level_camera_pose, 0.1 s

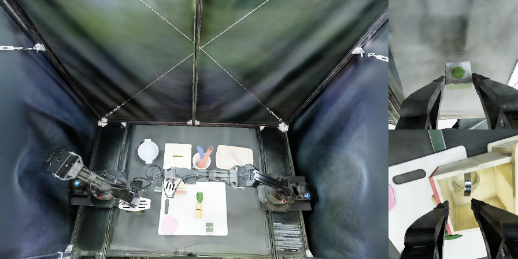R -89 1108 230, -12 99 2, 24 1 97, 26. L -266 1184 103, 0 99 -10, 100 0 -1, 37. Camera 1236, 2 90 44, 100 -2 0
R478777307488599502524501597026 L434796276500599490600500499037

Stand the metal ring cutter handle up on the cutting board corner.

R478777312488599503527500596026 L434796276500599490600500499024
